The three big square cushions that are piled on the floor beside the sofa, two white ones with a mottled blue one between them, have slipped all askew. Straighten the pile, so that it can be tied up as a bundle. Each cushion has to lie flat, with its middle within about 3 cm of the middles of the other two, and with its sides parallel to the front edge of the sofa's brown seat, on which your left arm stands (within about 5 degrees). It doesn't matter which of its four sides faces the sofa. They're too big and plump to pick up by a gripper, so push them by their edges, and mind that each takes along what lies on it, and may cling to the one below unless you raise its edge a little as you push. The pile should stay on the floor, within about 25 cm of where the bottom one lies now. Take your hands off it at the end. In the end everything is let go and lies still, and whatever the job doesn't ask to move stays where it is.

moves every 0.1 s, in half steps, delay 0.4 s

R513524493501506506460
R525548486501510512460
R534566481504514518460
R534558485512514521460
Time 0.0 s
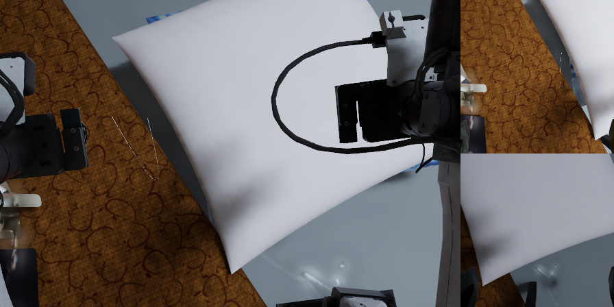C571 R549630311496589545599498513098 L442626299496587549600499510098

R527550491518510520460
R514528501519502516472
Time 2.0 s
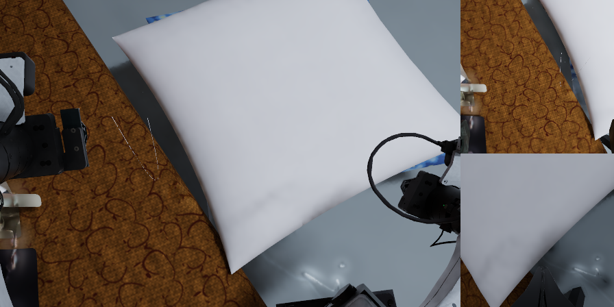C571 R575681297480584551588538473000 L442626299496587549600499510098

R520568502514510517500
R512552503515506515500
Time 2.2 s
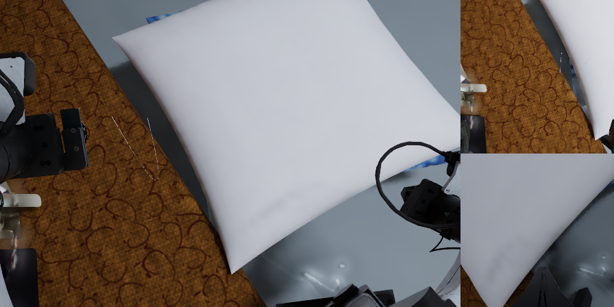C571 R577688295477583551585543468000 L442626299496587549600499510098

R513548507515508512500
R515552512517508512500
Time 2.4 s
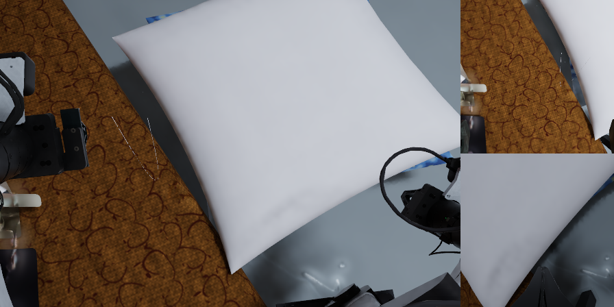C571 R579692295477581554583546467000 L442626299496587549600499510098

R514568505516512518500
R510552505515510515500
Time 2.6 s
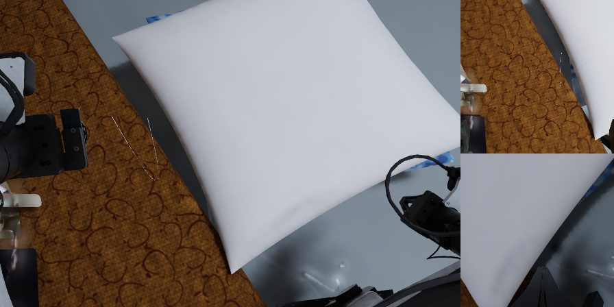C571 R580699293474580554578550463000 L442626299496587549600499510098

R509550509515510515500
R513552513515512515500
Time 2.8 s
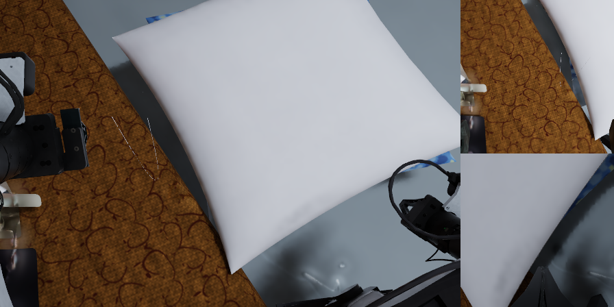C571 R581702294475579556577551462000 L442626299496587549600499510098

R509570509514516521500
R505550509512514517500
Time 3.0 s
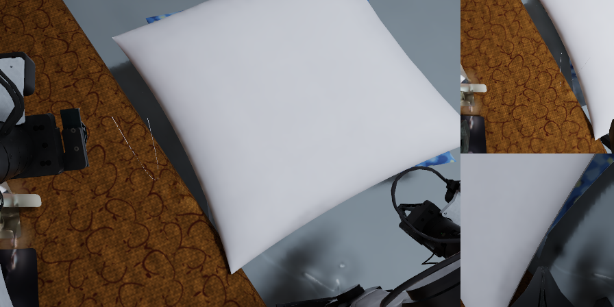C571 R582710292472577557572556459000 L442626299496587549600499510098

R507550511515514515500
R507554515514516517500
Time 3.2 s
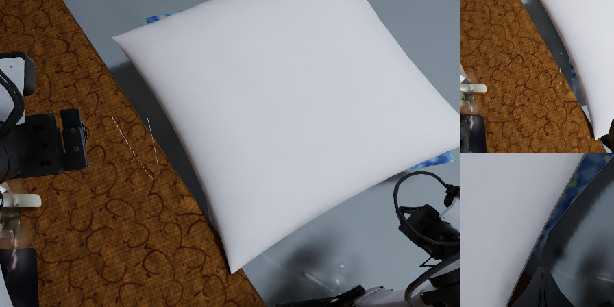C571 R584715293472576559570558459000 L442626299496587549600499510098

R503572510514518523500
R507550513512516517500
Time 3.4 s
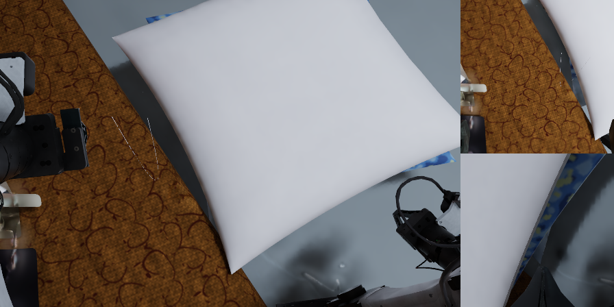C571 R584720292471574560566561456000 L442626299496587549600499510098

R518546520515516513500
R522550524515518513500
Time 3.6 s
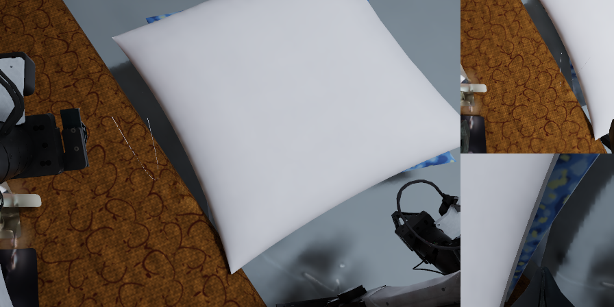C571 R585726293471572562562564455000 L442626299496587549600499510098

R514568521514520519500
R506550517512516517500
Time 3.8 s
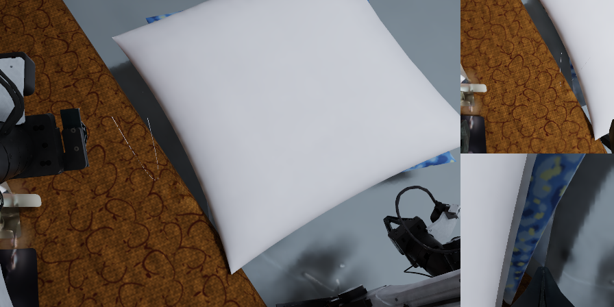C571 R583734291468571563555568451000 L442626299496587549600499510098

R506548519514516517500
R510554523514518517500
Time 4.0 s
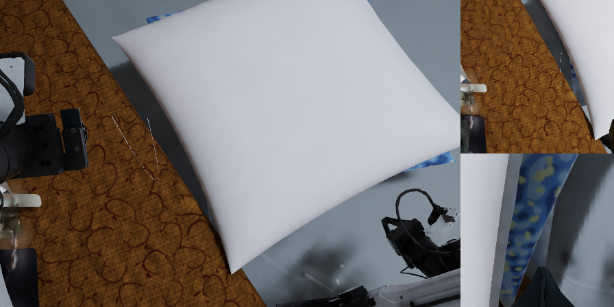C571 R584738293470569565553569451000 L442626299496587549600499510098

R504570524514520523500
R498550518512516521500
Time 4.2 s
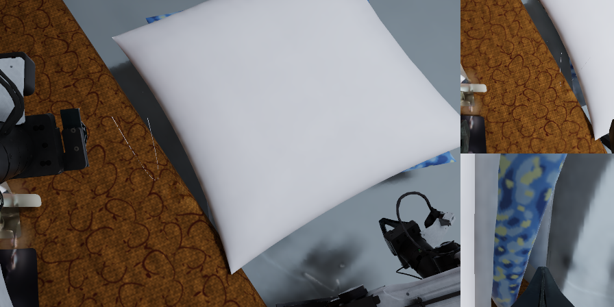C571 R584745293469568566547572448000 L442626299496587549600499510098

R495548526512516519500
R497552534512518521500
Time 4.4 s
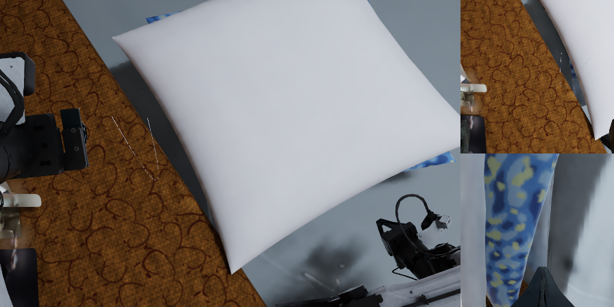C571 R585749294470566569544573448000 L442626299496587549600499510098

R493568535512520525500
R487548531512514523500
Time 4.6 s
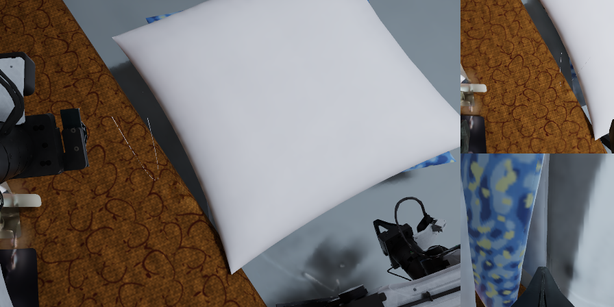C571 R584756294470565570537576446000 L442626299496587549600499510098

R486542541512512519500
R487542553513510515500
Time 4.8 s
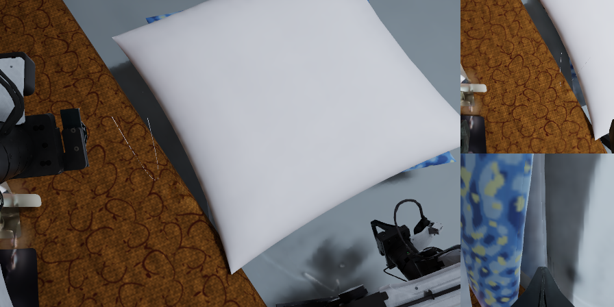C571 R586761296472563572533577445000 L442626299496587549600499510098

R478556558511508515500
R479538546509506515500
